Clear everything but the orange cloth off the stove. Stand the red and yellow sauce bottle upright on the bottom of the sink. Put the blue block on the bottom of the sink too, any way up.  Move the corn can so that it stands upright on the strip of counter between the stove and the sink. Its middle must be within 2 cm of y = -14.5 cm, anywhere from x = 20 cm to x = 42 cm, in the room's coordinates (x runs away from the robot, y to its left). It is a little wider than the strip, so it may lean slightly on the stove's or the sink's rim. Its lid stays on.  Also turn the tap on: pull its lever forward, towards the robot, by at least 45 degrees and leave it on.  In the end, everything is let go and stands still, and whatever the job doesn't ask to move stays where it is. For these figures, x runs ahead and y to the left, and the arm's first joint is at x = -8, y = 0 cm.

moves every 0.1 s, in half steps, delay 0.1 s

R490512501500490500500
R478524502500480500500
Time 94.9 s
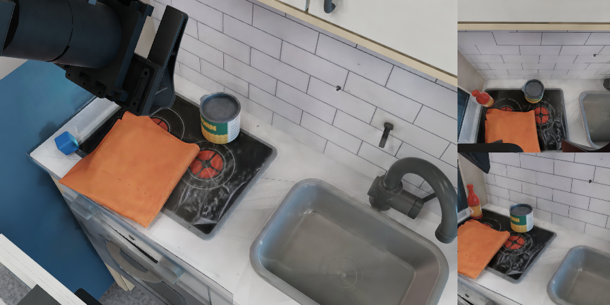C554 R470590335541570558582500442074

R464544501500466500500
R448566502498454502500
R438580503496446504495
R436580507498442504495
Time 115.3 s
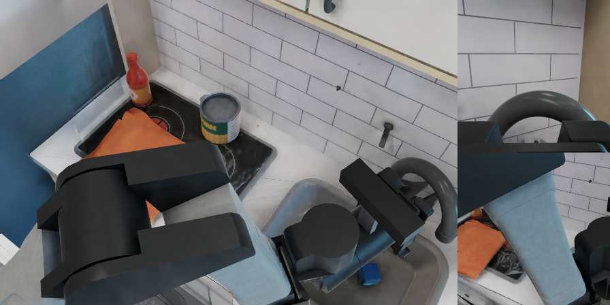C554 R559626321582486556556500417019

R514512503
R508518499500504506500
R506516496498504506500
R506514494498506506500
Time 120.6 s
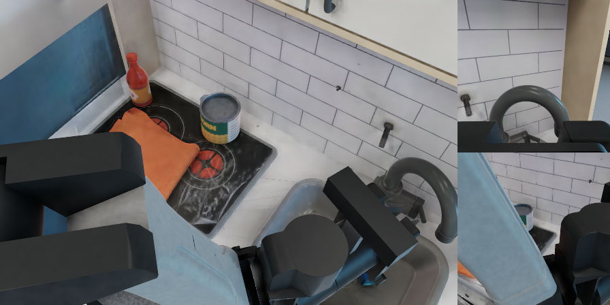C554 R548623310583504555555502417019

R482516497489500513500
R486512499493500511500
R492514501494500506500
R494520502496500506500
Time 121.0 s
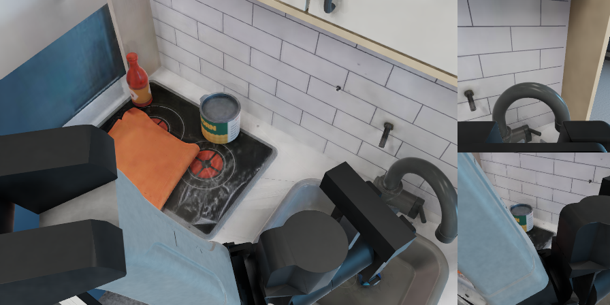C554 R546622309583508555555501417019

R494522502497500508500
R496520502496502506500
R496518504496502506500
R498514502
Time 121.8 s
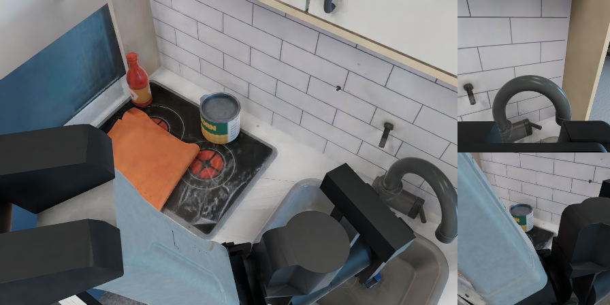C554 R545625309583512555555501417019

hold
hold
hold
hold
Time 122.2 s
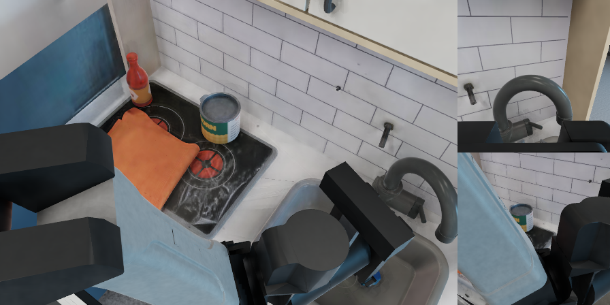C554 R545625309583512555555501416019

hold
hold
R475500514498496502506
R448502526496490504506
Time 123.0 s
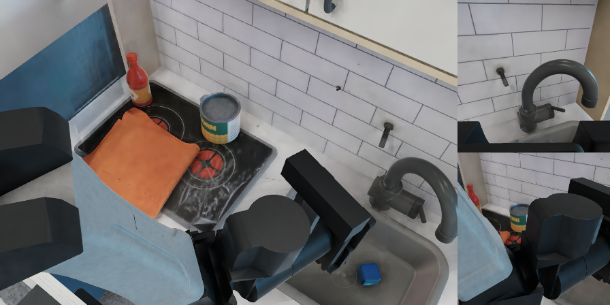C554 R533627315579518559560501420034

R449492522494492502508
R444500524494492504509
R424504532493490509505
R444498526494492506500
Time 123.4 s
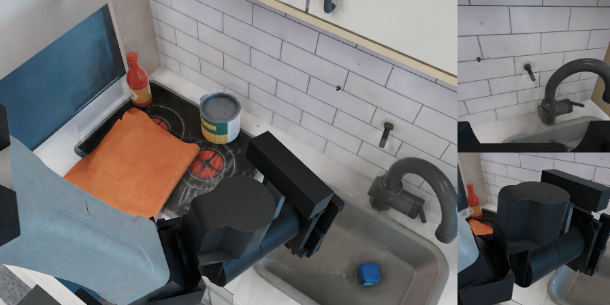C554 R523626320575521563564500424042

R446496526494492504509
R442498524492494505508
R424506530491492509500
R442504524494492506500
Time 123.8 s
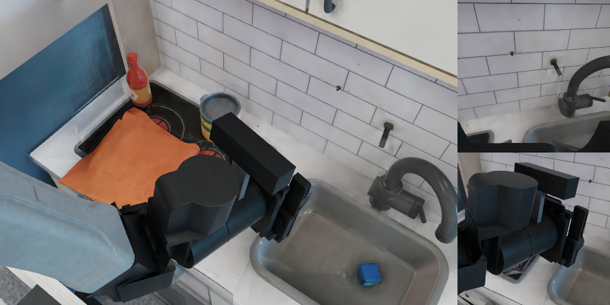C554 R513626325570525567569500427050

R445502522494494506510
R441508520493494509510
R426508526491492511505
R442504524495492508500
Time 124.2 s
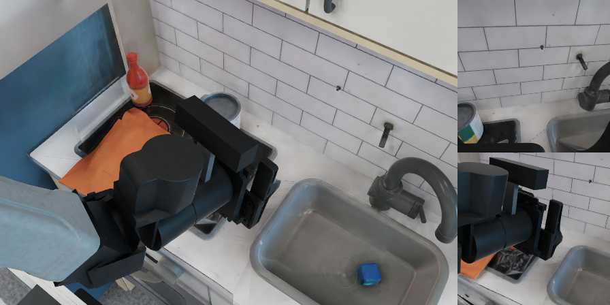C554 R504626329567528569572499431060

R443506520495494508508
R439512520493496511508
R426512526491494513505
R441508522495496510500
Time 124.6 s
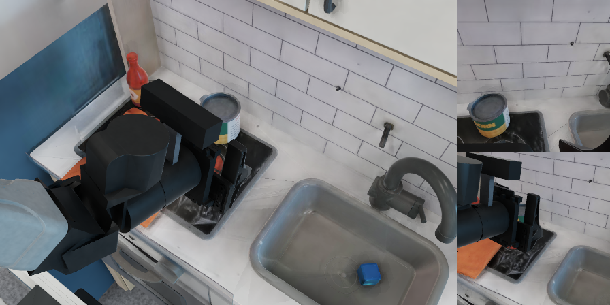C554 R491626335560533573577498437067

R451512522495498510508
R459520521495500510508
R460522525495500512500
R462518527497498510500
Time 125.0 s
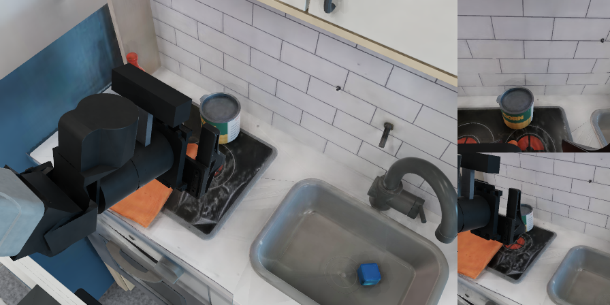C554 R483626341556536575581498441075

R473514520497500510500
R493514519499502508500
R505514518500504506500
R515514519500504506500
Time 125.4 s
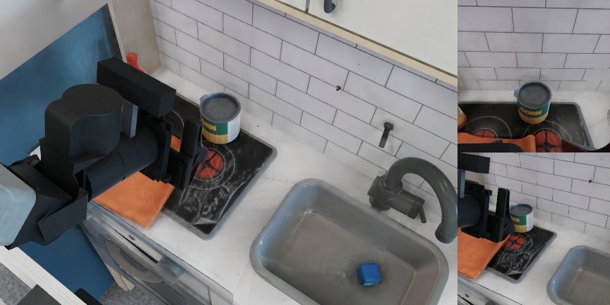C554 R478629343553540575582499443074

R518506525
R520492533508502499500
R523486534510502499500
R523484534512502497500
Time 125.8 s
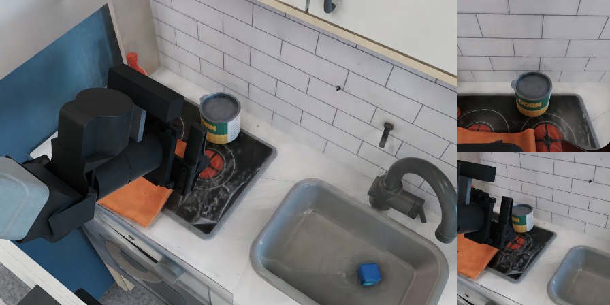C554 R478634343552545573582499442074

R520476533514502497500
R520472531514502495500
R518468529514502495500
R518468529514502495500
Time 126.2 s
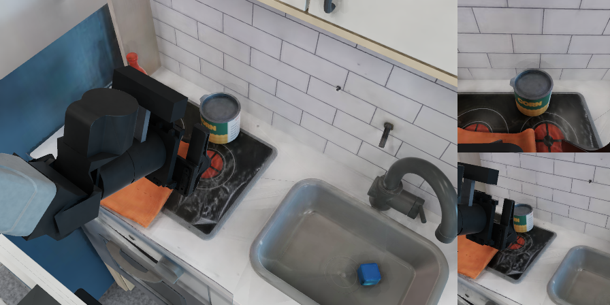C554 R478635344552546572582499442074

R518470529514502495500
R518470529514502495500
R516474525512502495500
R509484515508502497500
R502494506
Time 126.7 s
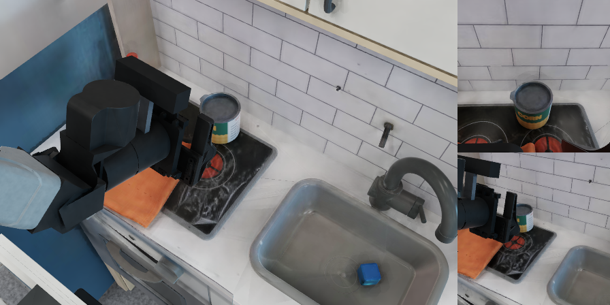C554 R481632347553541574581500441074

hold
hold
R498504498
R498504498
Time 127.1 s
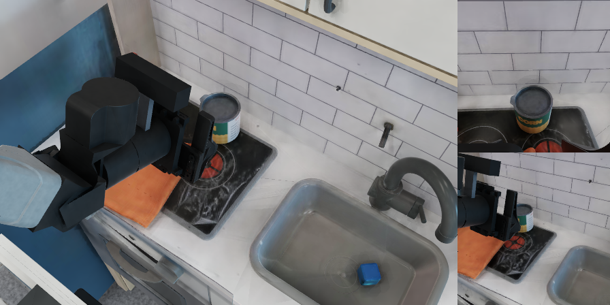C554 R481631348554540574581501441074

R498504498
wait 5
R511510513
R524516528
R533516542
R538506547
R538496547506498496500
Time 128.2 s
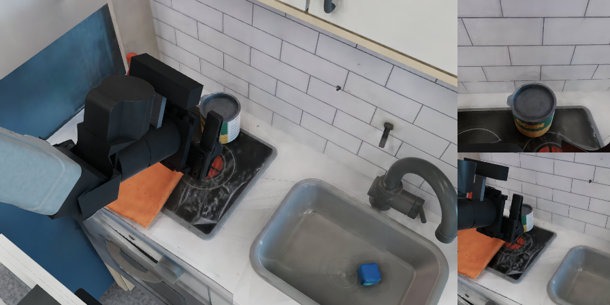C554 R483636352553543573581501441074

R537494545508498495500
R533496540506498496500
R529498536506498498500
R520496527
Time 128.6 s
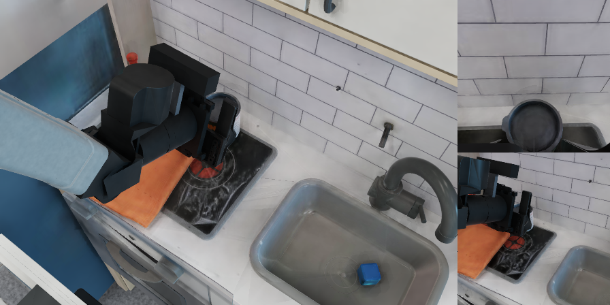C554 R488637358553542573581501441074

R513492515
R507490508
R504490506504498498493
R504492506504498498493
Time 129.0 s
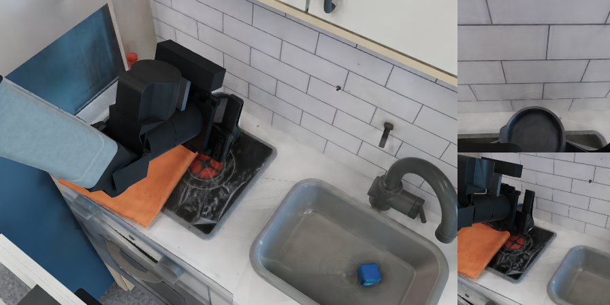C554 R490638360553542573581501441071

R504492506504498498487
R502492506502498498487
R502496504502498500487
R504496504502498500487
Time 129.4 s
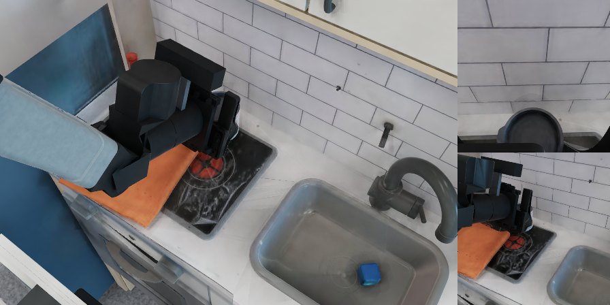C554 R490637361554541574581501441059

R502496502500498500487
R500498502500498500493
R500498502500498500493
R498486496500498500493
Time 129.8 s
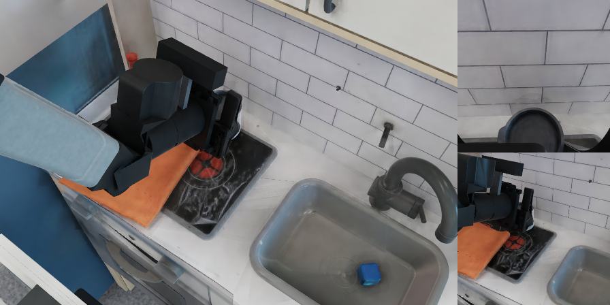C554 R490637361554541574581501441058

R497472492
R499464488
R497456486
R497462488
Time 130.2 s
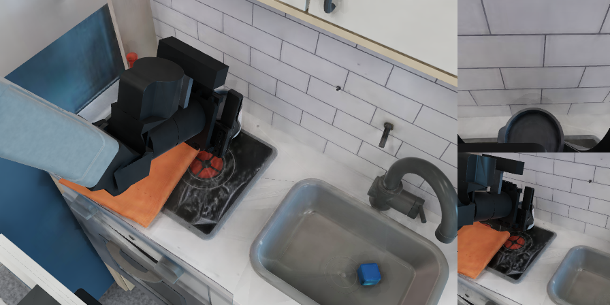C554 R491635360553540574581501441058

R495476490
R493490490
R491496491
R493494490
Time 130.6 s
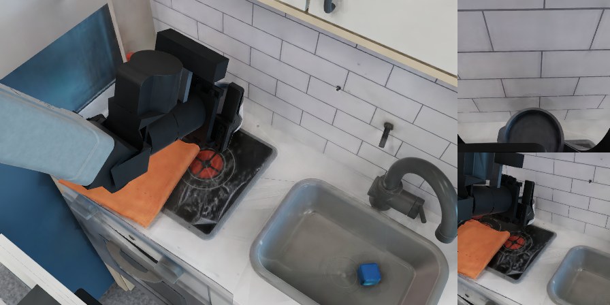C554 R491632360554539575581501441058

R495492492
R498494496
hold
R498504498
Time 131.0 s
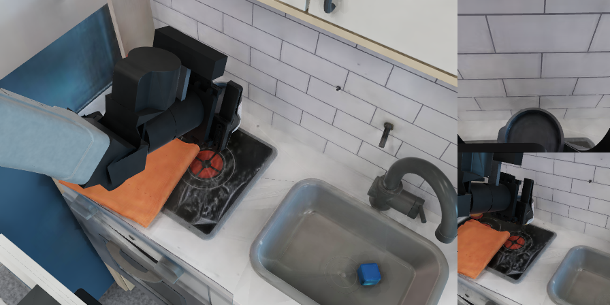C554 R490631359553540574581501441058

hold
hold
hold
R523500488500506500490
R544502477500510500490
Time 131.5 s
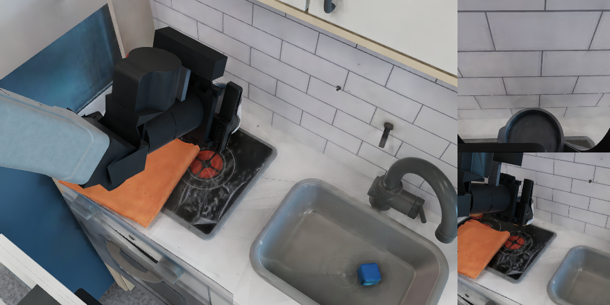C554 R490631359553541574581501441058

R570502465500516500490
R581502460500518500490
R576510466500516500490
R572520467498514502490
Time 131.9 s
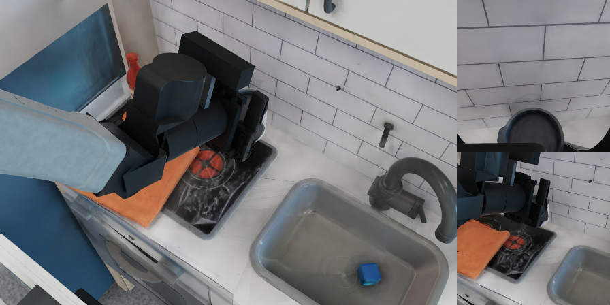C554 R501628353561538570575501434058

R568532465494512506490
R566532467494512506490
R547528479496508504490
R535536485496506504490
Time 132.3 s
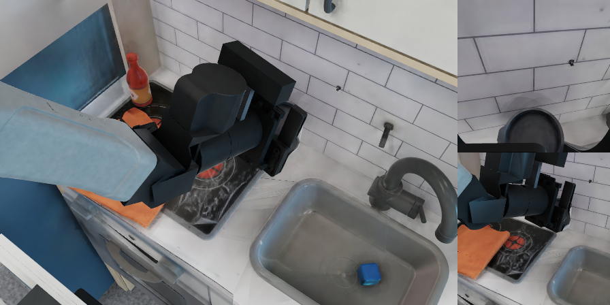C554 R513628347567538564569501428058

R525546488496504506490
R529548488496504506490
R531540488498506504490
R526528494
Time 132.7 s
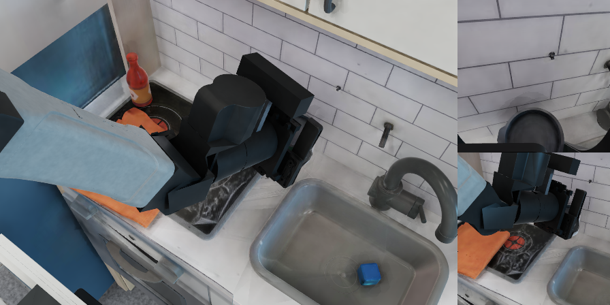C554 R518631344568540561567501426058

R516526501
R510528505
R509532507
R511532507
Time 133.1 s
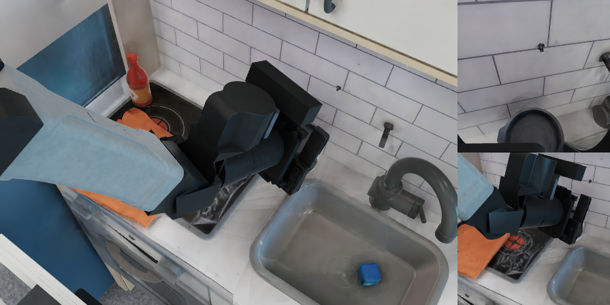C554 R519634343568542560566501425058

R511530507
R511522507
R511514507
R509510507
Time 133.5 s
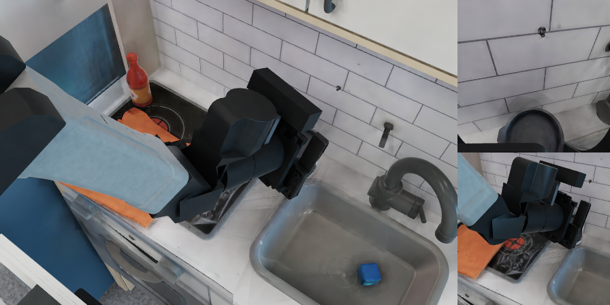C554 R519637343568543560566501425058

R508510505
R508512505
R508512505
R506512504
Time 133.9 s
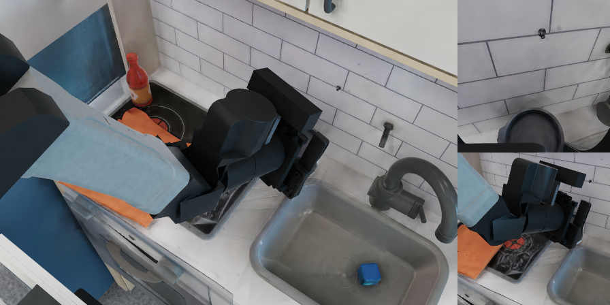C554 R520637344568542560566501425058

R504504502
hold
hold
hold
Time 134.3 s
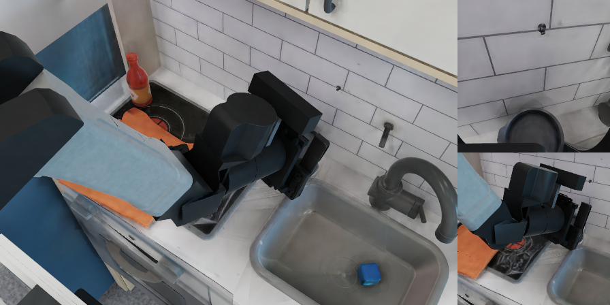C554 R520638344568540561566501425058

hold
R498504500
R498504500
hold
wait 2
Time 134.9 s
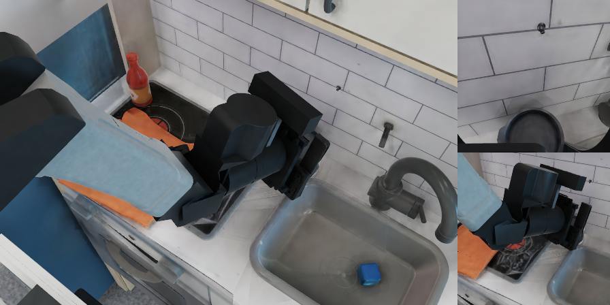C554 R520638344568540561566501425058

hold
R500500500498500500517
R500500500498500500517
R500500500498500500514
hold
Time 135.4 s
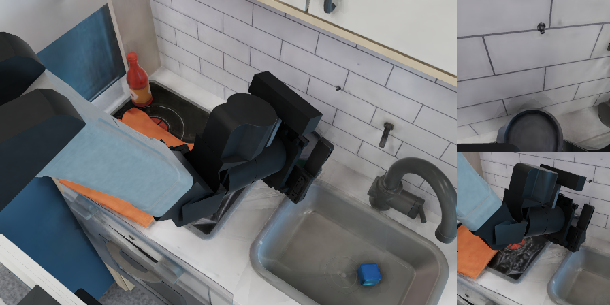C554 R520638344568540561566501425075

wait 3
R483486485
R466474470
R442456454
R428442441
